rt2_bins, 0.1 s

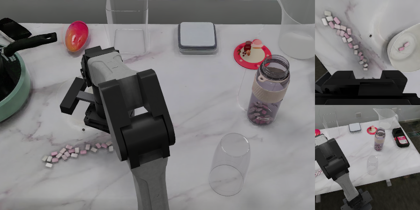R 312 -18 47, 1 0 -100, 81 -58 1, 24. Camera -285 103 941, 59 -19 -79, -31 -95 0

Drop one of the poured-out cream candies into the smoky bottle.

0 127 128 126 128 129 124 171
